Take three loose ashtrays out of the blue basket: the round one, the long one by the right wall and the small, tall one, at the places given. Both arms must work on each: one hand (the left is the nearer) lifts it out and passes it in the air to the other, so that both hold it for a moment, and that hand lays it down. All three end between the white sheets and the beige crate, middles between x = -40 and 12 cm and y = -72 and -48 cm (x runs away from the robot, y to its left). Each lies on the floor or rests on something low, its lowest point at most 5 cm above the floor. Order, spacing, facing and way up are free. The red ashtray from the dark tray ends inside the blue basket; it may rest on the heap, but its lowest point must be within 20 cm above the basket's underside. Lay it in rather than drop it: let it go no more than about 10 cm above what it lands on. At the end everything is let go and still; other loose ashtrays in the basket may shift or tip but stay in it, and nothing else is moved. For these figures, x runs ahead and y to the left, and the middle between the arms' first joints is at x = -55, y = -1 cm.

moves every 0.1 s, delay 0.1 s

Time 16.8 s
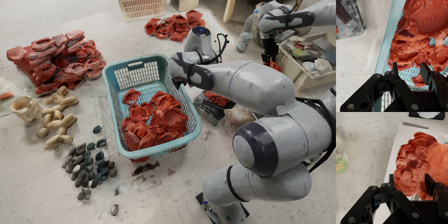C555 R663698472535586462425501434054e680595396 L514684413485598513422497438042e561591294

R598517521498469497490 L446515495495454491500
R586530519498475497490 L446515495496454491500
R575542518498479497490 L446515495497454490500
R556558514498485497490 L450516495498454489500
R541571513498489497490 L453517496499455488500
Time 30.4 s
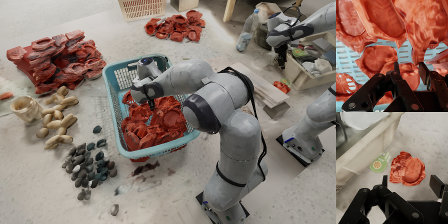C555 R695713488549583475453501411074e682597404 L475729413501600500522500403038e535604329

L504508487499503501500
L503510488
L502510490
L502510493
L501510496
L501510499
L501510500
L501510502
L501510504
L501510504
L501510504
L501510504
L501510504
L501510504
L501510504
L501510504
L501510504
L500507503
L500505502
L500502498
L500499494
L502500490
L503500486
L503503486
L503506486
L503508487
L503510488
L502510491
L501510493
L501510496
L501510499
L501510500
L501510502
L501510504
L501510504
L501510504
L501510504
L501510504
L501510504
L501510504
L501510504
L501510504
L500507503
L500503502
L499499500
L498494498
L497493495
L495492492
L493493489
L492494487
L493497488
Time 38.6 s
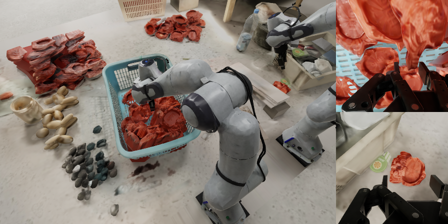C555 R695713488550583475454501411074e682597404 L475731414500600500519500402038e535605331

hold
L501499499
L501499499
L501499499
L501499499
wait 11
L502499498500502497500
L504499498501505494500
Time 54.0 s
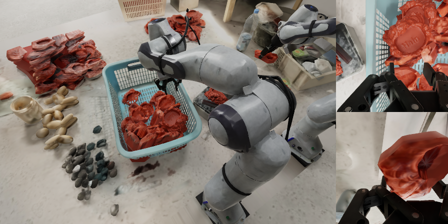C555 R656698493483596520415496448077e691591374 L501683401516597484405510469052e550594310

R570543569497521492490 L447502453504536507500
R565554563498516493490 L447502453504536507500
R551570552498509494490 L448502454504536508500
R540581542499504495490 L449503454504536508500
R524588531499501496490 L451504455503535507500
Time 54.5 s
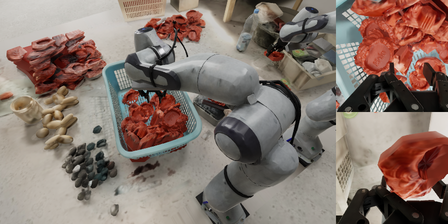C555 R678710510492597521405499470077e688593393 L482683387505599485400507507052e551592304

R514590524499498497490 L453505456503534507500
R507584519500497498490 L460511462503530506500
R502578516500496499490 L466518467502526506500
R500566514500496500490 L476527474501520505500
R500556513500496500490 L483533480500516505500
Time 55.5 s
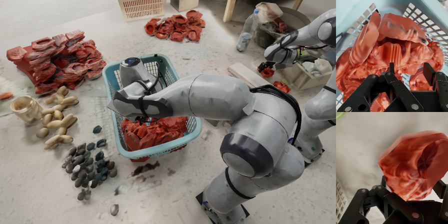C555 R685753516497598521403502474077e683609425 L460698368493599492414498551052e551592298

R499523506499496501490 L494516497499505503500
R499519506499496501490 L494508498499505503500
R498517506500496500490 L495505498499505503500
R498516505500497500490 L495504498499505503500
R498516505500497500490 L495504498499505503500
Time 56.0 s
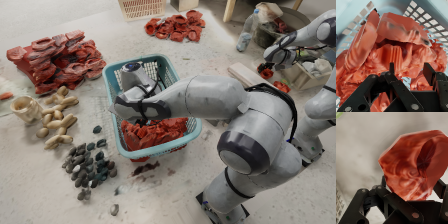C555 R685756517496598521404502473077e684611427 L460702367493599492415498552052e549592300

R498515504 L496504498499504502500
R499514502 L498504498
R499510501 L499502499
R499506500
R500503500
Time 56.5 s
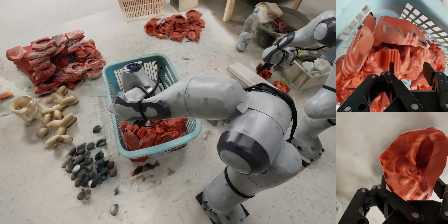C555 R685759518496598521404502471077e684613429 L459703367490599491417497555052e549592300

hold
hold
hold
R500500499499500500514 L499508499
R500500499499500500512 L498516499
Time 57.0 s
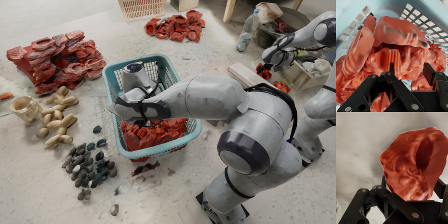C555 R685759518496598521404502471077e684614429 L459703367490599491417497555052e549592300

R500500499499500500512 L497529498
R500500499500500500509 L496538497501500501500
R500491499 L496539497
R500483499 L497536496
R500471497 L498522497
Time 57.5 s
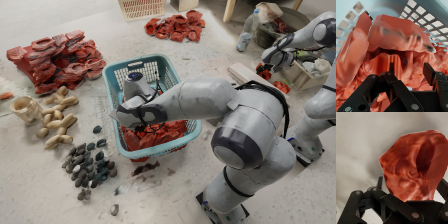C555 R685761518496598520404502471088e684614430 L457714366489599492417496556052e546593303

R501460494 L499510498
R500444491 L499502499
R500432487
R499422483 L500498500
R499418479
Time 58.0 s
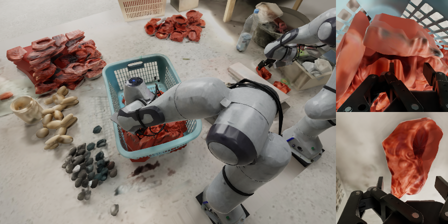C555 R684749520494598521405501470088e684609423 L457718366490599492417496556052e544594305

R499417477 L500498500500500500460
R499418476 L500498499500500500460
R500430477 L500499499500500500460
R501443478 L500499499500500500463
R503464480 L500499500500500500474
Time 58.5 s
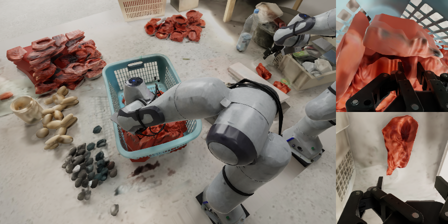C555 R682722518493598521405500469088e686598407 L457718366489599492417496556025e544594305

R504481483499502498500 L500499500500500500474
R505493485499502497500 L501499500500500500474
R506497487499502497500
R506497488499502497500
R505496489499502497500
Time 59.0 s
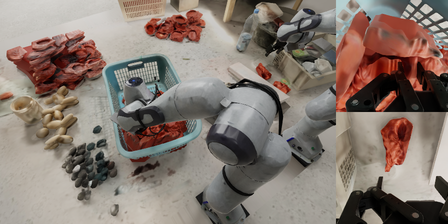C555 R682716516493598520405500469088e687596401 L457718366489599492417496555025e544594305

R504495490500502498500
R502494492
R501494494
R501496497
hold
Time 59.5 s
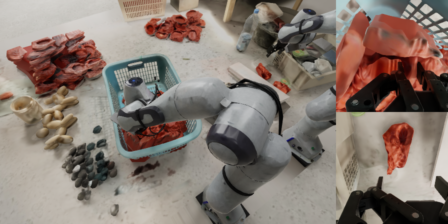C555 R683715514495598520404501470088e687595399 L457718366489599492417496556025e544594305

hold
R500502502
R500502502
R500502502
R500502502
R500502502
R500502502
R500502502
R500502502
R500502502
R500502502
R500501502
R500501503
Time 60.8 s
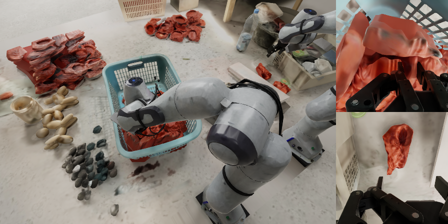C555 R683715513495598520404501471088e688595398 L457718366489599492417495556025e544594305

R500500503
R500499503
R500499503
R500499502
hold
hold
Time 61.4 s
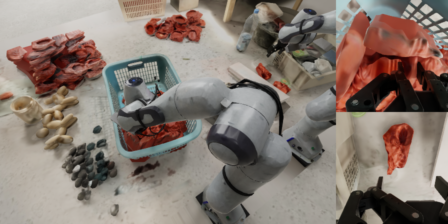C555 R683715514495598520404502471088e687595398 L457718366489599492417496556025e544594305

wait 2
R492494496499501500500 L500496503
R484488492497501500500 L501492505
R472479485495502500500 L501486509
R462471479494502500500 L500481513
R455461472494503500500 L499477517
R451455467493503500500 L498476520
R449451463493503501500 L498475522
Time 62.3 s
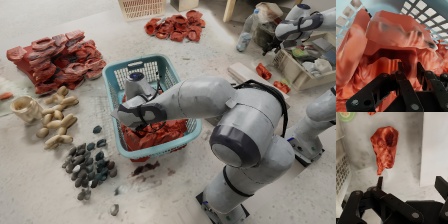C555 R672709510497599513404500473088e686594395 L458713368489599492418496557025e546593303

R448450462492503500500 L499474523
R448451462492503500500 L503469525
R448453463492504500500 L507464527
R448454464492504500500 L520462530502491498490
R448455464492504500500 L531461532503486496490
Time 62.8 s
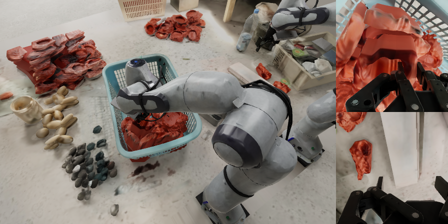C555 R651692498497600503403498477088e686592387 L460702375488599491417496556025e548593303

R446457464491503500500 L548468535506475493490
R444459464491503501500 L560474538508467490490
R441464463491504502500 L570482539509459488490
R438468462490504503500 L575486539510455486490
R434475461490504503500 L577488539510453486490
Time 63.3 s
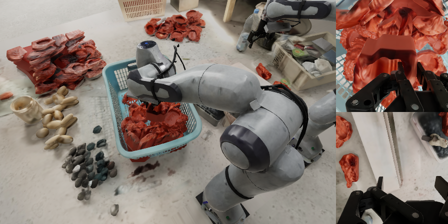C555 R632678486500600494402499481088e683592385 L479690386498600494403499524025e554592299

R432480462489504503500 L578489538510452486490
R429486463489504503500 L580490536510451486490
R428489463488504503500 L580491536511451485490
R428490463488504503500 L579492536512451486490
R428490463488504503500 L578494536512450486490
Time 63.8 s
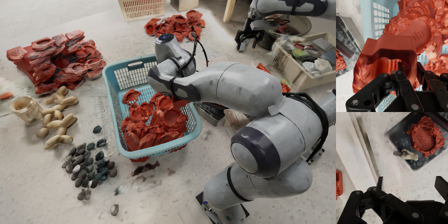C555 R609671472500599484401497486088e679593387 L509686399512599508408514465025e560591294

R428488463488504503500 L577496536512450487490
R428487462488504503500 L577498536511450486490
R429487462488504503500 L576498536511450486490
R431487463488503503500 L575498536511449486490
R436488465488503503500 L571497535511451486490
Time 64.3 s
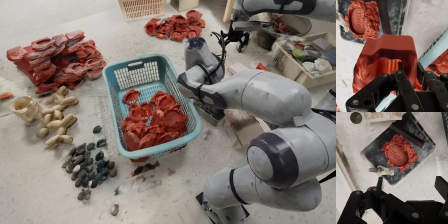C555 R584668458498597474400496492088e671596393 L540685412515595528447531421025e569592286

R440488468489503503500 L569496534511452487490
R448489472490503503500 L557495529510459488490
R454489475491502502500 L546495526509465489490
R469490482492501502500 L525495518507477491490
R480492488494501502500 L507495513505486494490
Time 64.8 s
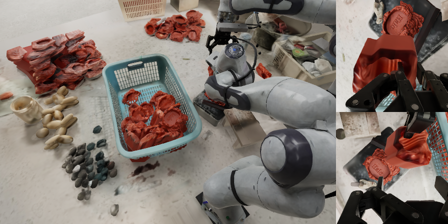C555 R566666449497594467400495495088e663600399 L566686422506590543496543410025e576593284

R488493492495501503500 L496494509504492495490
R492493492495501503500 L493494508504494496490
R493493491495500503500 L495494508504495496490
R494493491495500503500 L496494508504496497490
R495495494497500502500 L497495506503497498490
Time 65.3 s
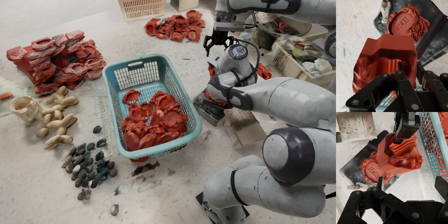C555 R563665447496593464400494496088e661601400 L567685424506589545504545411025e577593284

R497497497 L499497504
R499499499 L500499502
hold
hold
hold
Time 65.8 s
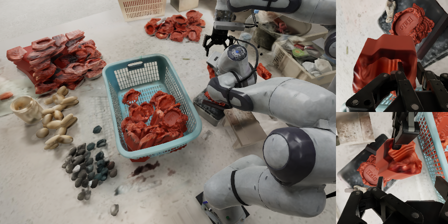C555 R562664446495592462400493496088e661601401 L566684425506588547507547412025e577593284

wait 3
R499508496
R498515493500499501500
R497528488499498502500
R496538484500497503500
R496540483500496503500
R498538483501496503500
R500525487502497503500
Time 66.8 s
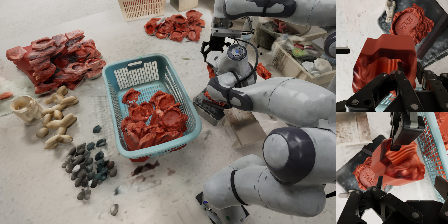C555 R561673443495591460400492495088e660601401 L566684425506588547507547412025e577593284

R501514492502498502500
R503506494502498502500
R503502496502498502500
R503502496502498502500
R503502496502498502500
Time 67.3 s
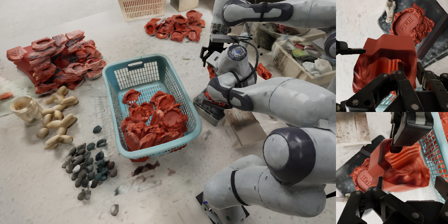C555 R560677441495591459401491494088e660601400 L566684425506588547507547412025e577593284

R503502496502499502460
R504501496502499501460
R504499497502500501460
R502499497501500500460 L502499501
R502499497500499500460 L502499501
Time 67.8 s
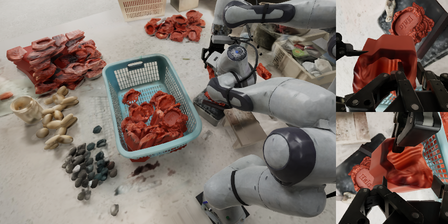C555 R560678441493592461401490493074e661600399 L565685425506588547507547412025e577593284

R501500497499499499460 L502499501
R501500497
R501501497
R501501497
R501501497
R501501497
R500500497
R500500497
R500500497
R500500497 L501500501500500499524
R500500497 L501500501500500499524
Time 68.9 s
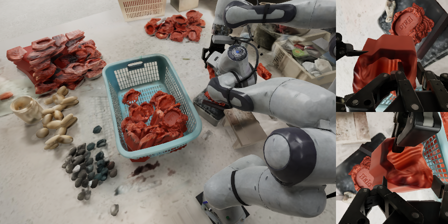C555 R561678441493592462401489493074e662600398 L566684425506588547506547412025e578593284

R500500497 L501499501500500499524
L501500501500500499518
R498499505 L500502500499500499506
R498499507 L500503499
R498499507 L500503499
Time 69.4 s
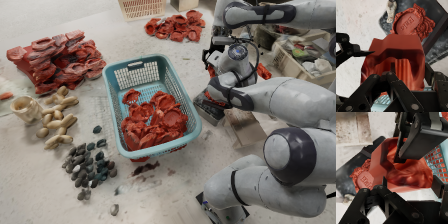C555 R561678438495592460401491491074e662600398 L566684425506588548506547412049e578593284

R498499507 L500503499
R498499506 L500503499
R497499505 L501503499
R497499504 L501502500
R496500502 L501502500
R496500501
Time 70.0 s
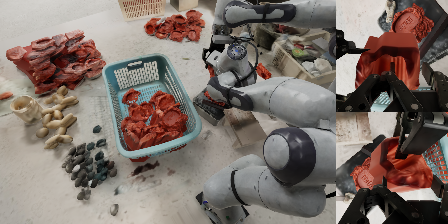C555 R562678440494592461401490492074e662600398 L566684425506588547507547412049e577593284

R497501500
R497501500 L500495498
R498501500 L499489494
R514503499500499499490 L498479489
R531504499 L496469485
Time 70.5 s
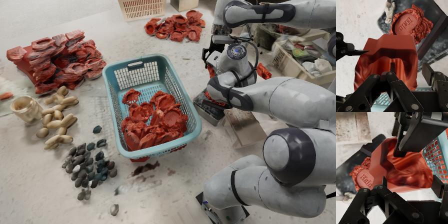C555 R561678440494592461401490492074e662600398 L566684424507588546507546411049e577593283

R558508499499496497490 L493468484500502502505
R584511498498494496490 L491470484500503504505
R605511496498492496490 L489477487499504504510
R616510494498492495490 L487482490498505505505
R620510491499491495490 L484487494497507506510
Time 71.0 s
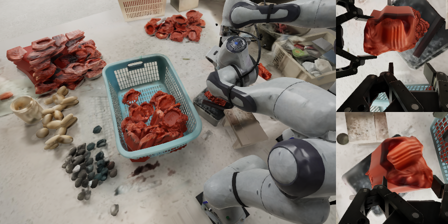C555 R579682443499590457401493489074e667597396 L565675422509589545505544411057e578594279

R621512490499491495490 L481490497496508507506
R622514490500490494490 L479494500495509507509
R621515490500490493490 L478498503494510508500
R620514489499489493490 L479502507493511508505
R618514489499489494490 L480505510493511508500
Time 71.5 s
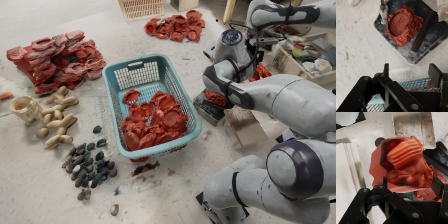C555 R614686445506588453402497482074e679593386 L562672420511591541495541409069e577594279

R617513489499489494490 L487512514491513508500
R617513488499489494490 L493517516490515508500
R616513487498489494490 L501522518490516508500
R615512487498489494490 L506524520490517509500
R613512487497489494490 L513528521489519509500
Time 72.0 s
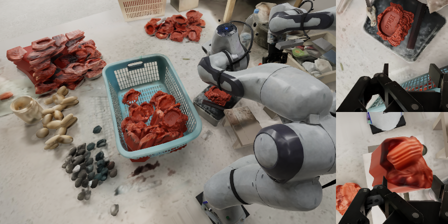C555 R657693447518586452404504472074e688591378 L560677423511595529476531408070e572592289

R612512487497489495490 L517531522488520510500
R605518489498490495490 L520532523488520509500
R600524492498490496490 L521534524489520509500
R585539497499491497490 L521534524489520508500
R573551500499492497490 L520534523490519508500
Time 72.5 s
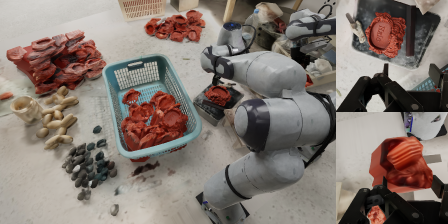C555 R695699448526583451407508465074e692591377 L568689428507599513452514413070e565592305

R554567503498493498490 L517534521491516507500
R540578504497493498490 L513534519493513506500
R526583501496494497490 L509534516495510506500
R518584498496494497490 L506533514496508505500
R513579495496494497490 L503532511498505505500
